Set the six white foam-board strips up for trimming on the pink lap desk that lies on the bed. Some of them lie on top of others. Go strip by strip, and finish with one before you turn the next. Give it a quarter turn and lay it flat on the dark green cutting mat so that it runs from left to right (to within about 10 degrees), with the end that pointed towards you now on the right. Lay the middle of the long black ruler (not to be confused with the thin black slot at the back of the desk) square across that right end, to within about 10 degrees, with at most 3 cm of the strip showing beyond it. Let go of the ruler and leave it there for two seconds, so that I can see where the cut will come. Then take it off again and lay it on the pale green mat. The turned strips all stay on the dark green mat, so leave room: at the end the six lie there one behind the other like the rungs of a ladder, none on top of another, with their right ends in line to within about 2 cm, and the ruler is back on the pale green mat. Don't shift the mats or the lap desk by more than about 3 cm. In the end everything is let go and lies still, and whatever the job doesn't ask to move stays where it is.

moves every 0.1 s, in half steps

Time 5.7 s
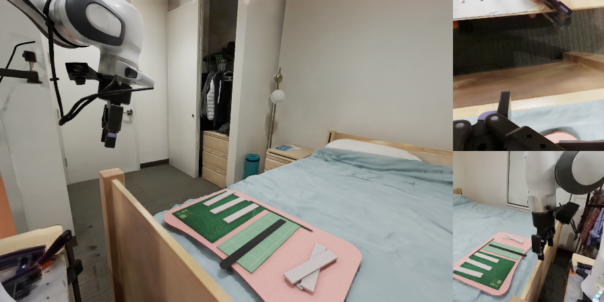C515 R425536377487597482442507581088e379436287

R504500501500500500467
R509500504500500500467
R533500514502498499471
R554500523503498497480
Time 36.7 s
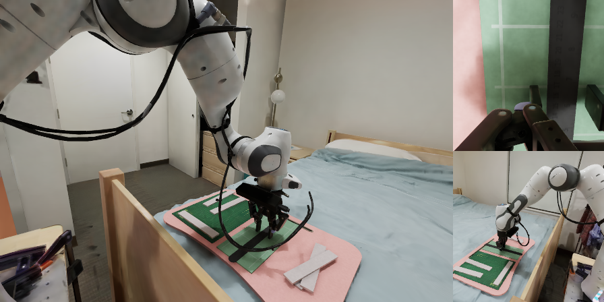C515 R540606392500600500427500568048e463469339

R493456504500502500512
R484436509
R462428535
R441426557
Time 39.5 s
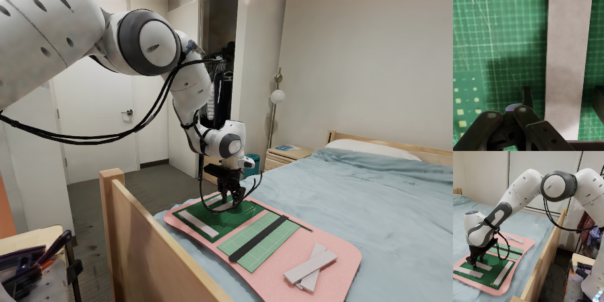C515 R511608437500600499429501571055e452476359

R498496499
R497496497
R499496496
R499496496
R499496496
R499496496
R499496496
R499496496
R499498496
R497498497
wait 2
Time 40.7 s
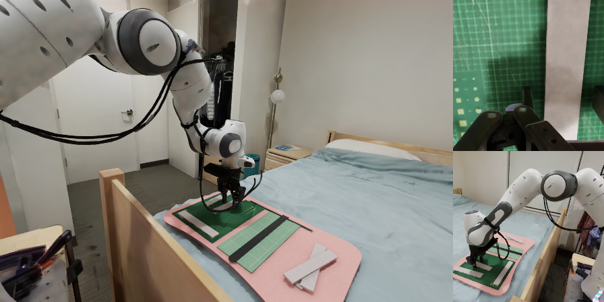C515 R511608437500600499429501571055e452476359

hold
hold
R499500498500500500460
R499502498500500500460
R499502498500500500460
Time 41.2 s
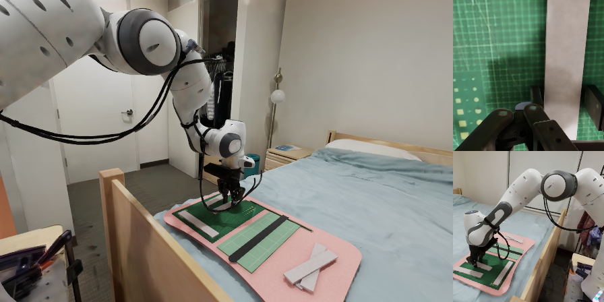C515 R511608437500600499429501571038e452476359

R499502498500500500460
R498502499500500500467
R498502499500500500470
R498488499500500500470
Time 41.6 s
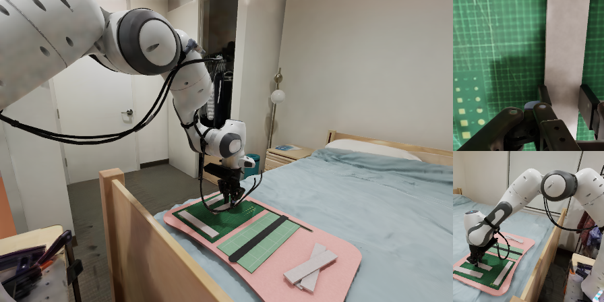C515 R511607437500600499429501571030e452476358

R498476499500500500470
R495452497500494500490
R494430493500488500490
R482428480501464502490
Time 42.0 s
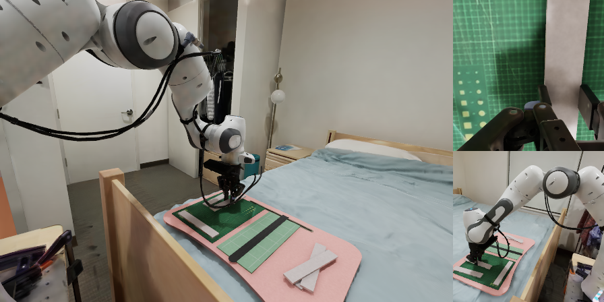C515 R511602437500600499427501569030e451473357

R472432464501440502490
R458454445501414502490
R451474432500398500490
R445488428502388499490
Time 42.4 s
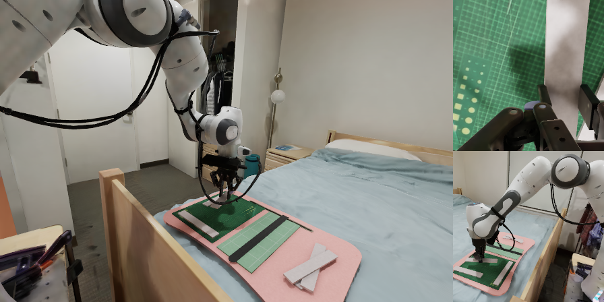C515 R506596432499600498408500540030e450465351

R446494430504382499490
R444496432506380500490
R447494434506380500490
R450490437506382498490
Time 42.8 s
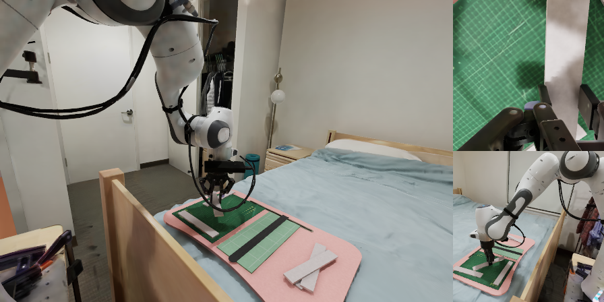C515 R496596420498600497403498474030e450458343

R453488440506384498490
R462496452508404498490
R474506464508422498490
R488522480508450498490
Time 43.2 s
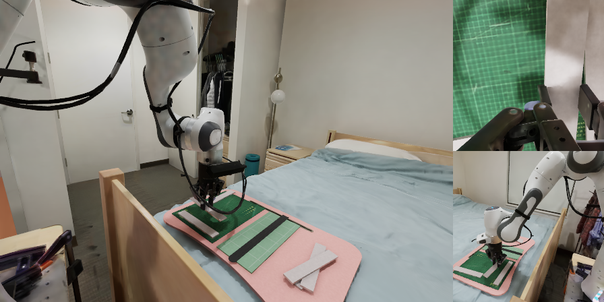C515 R489597412499600497424497435030e449453337

R498536494508472498490
R506542507508486498490
R512548513508492498490
R515548519508496498490
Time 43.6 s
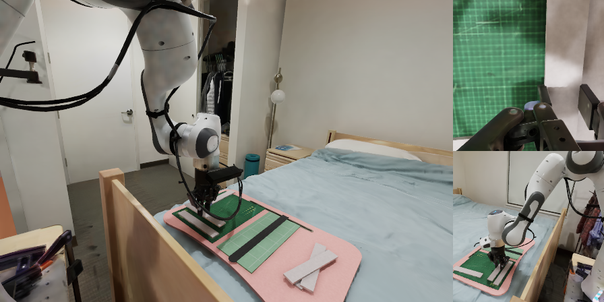C515 R487602409499600497432497427030e450454337

R516544521506498498490
R516534523506498498490
R519524526506498498490
R522516527507500496490
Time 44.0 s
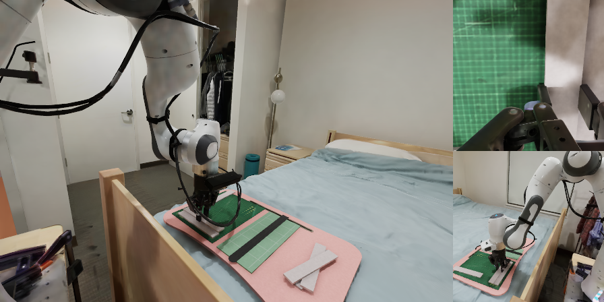C515 R486606408498600497432497426030e452456338

R524512529507500496490
R524510527507500496490
R524510527505500497490
R523510525505500497490
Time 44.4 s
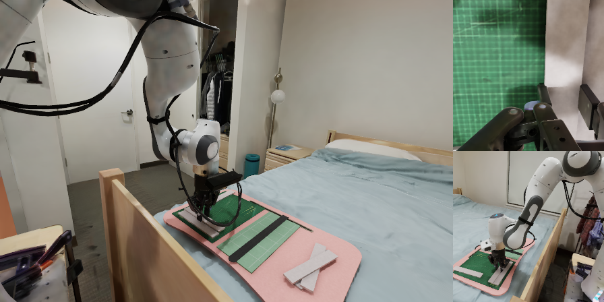C515 R487606409499600498432498426030e452457338

R518510522
R513510517
R506508509
R503504503
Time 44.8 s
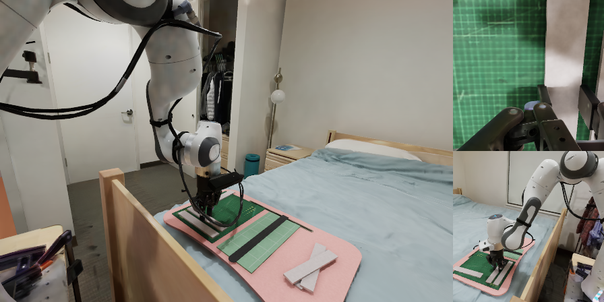C515 R489607411500600499432500426030e453458340

hold
hold
hold
hold
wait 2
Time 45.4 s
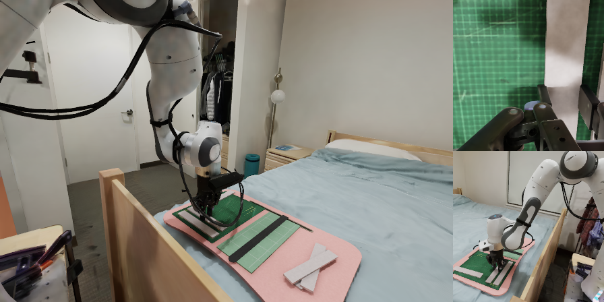C515 R489607412500600500432500426030e453458340

R499498498500500500514
R499498498500500500514
R499486498500500500514
R499476498500500500508
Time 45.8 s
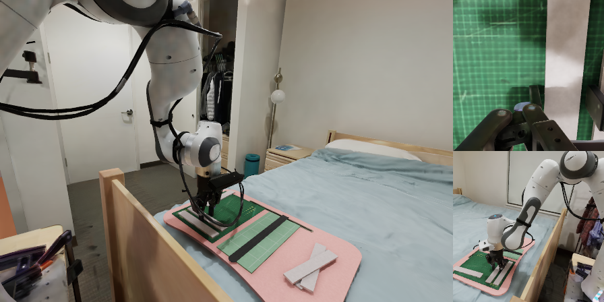C515 R489607412500600500432500426044e453458340

R503454497501504502500
R508434492501510502500
R529426478499534502500
R548426462497556503500
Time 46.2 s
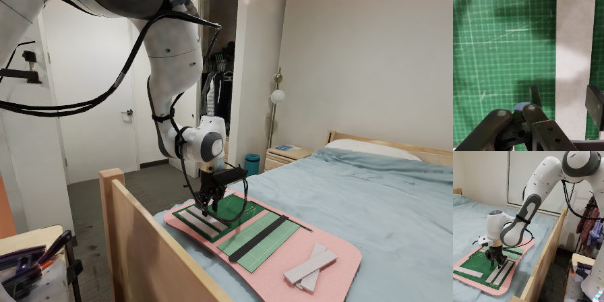C515 R494601412501600502427502431044e452456338

R571444450497582503500
R588462441497598505500
R595478439497610505500
R598488442498614507500
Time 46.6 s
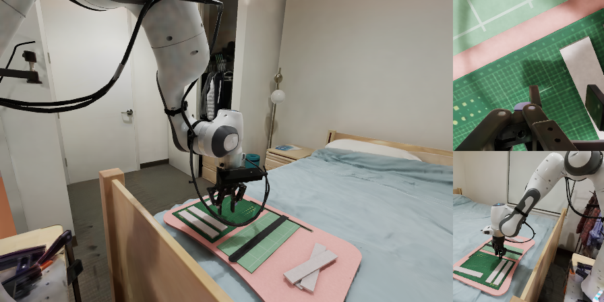C515 R509596404503600501404503471044e452455335

R600492448498616507500
R598496455500618508500
R597508461500616508500
R598520463500616508500
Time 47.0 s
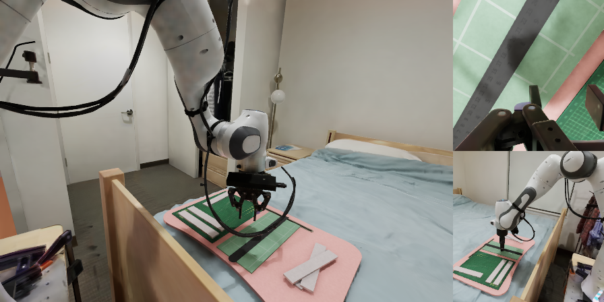C515 R527596395503600501404503527044e455458335

R583534471500602508500
R569546479500588508500
R540552493500562508500
R518552504500542508500
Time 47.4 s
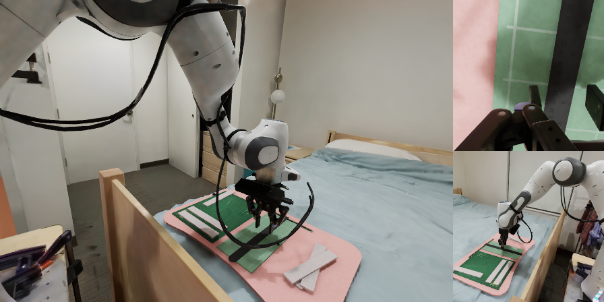C515 R539602390503600500421503561044e460464337

R501542510500526508500
R493532514500516508500
R491518513502512506500
R490508511502512506500
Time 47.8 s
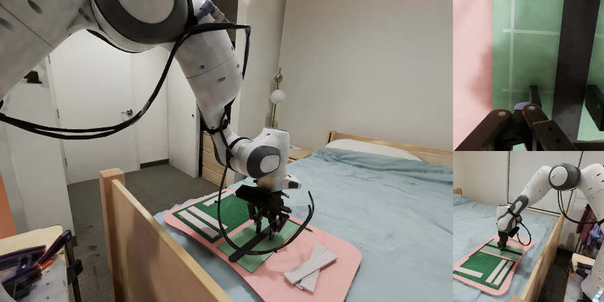C515 R539607390502600499424502565044e463468338

R490502509502510506500
R490502509502510506500
R490502509502510506500
R490502509502510506500
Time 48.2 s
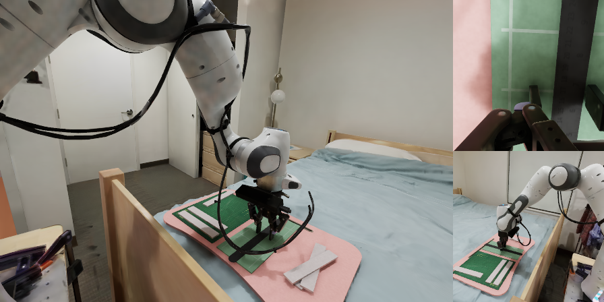C515 R540607391502600500425501566044e463468339

R489502507501508504500
R491502505499506504500
R492502502
R494502500
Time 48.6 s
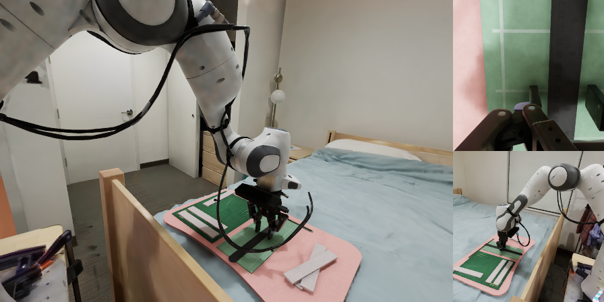C515 R539607392500600500427500568044e463469339

R496502499
R498502499
R497502497
R497502497
R497502497
R497502497
R498502499
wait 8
R498502499500500500460
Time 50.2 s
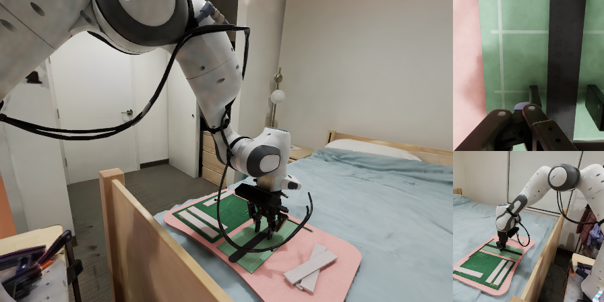C515 R539607392500600500427500568042e463469339

R498502499500500500460
R498502499500498500460
R493502504500498500469
R491502506502498499473
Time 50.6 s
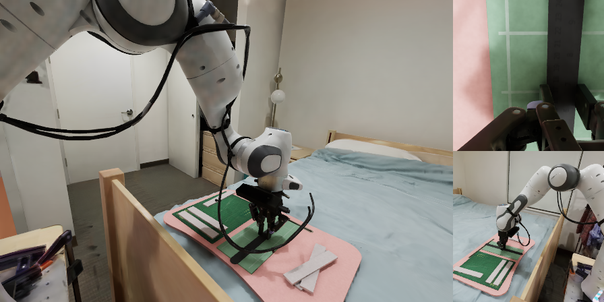C515 R539607391500600499427501569026e463468339

R491502506502498499473
R491502506502498499473
R491504506
R491488506
R491474506
R484450509
R478426510
R447414518
R421408523
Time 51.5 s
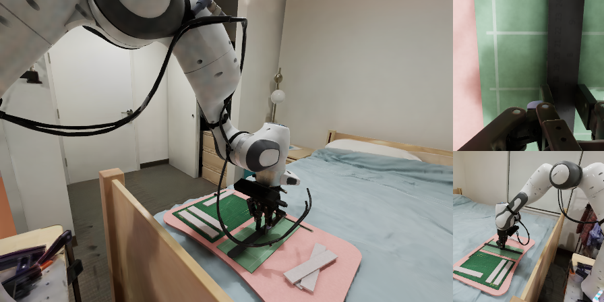C515 R536603393498600499427500568026e460465339

R385422527
R359440530
R351454530501498496490
R353462529503498495490
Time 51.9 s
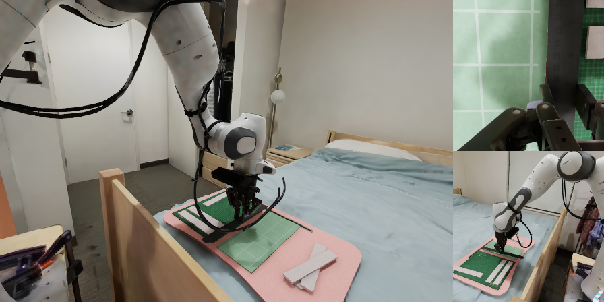C515 R516598399496600497426499568026e452457340

R382474522504500493490
R410484514506500490490
R454498504506500490490
R483512498506500490490
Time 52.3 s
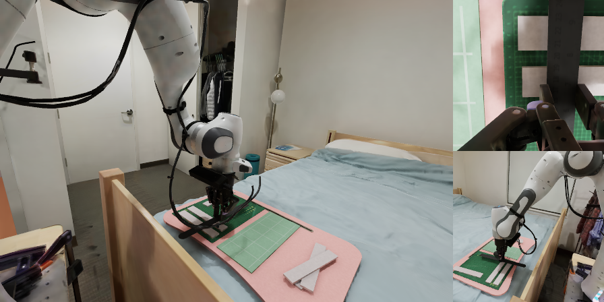C515 R500600402496600497426499568026e446454342

R503518497506500490490
R514524498506500490490
R517524502506498490490
R518520505506498490490
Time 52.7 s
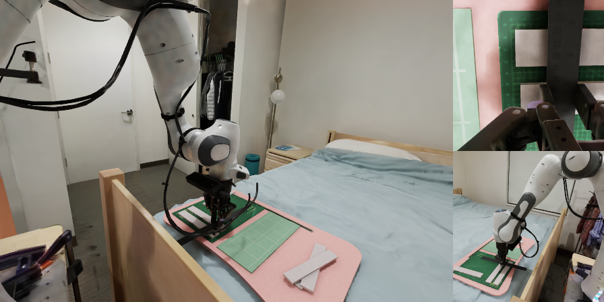C515 R499605400496600498427498568026e447455343

R519508507506498490490
R519502509504498491490
R519500507504498491490
R519500507504498491490
R519500507504498491490
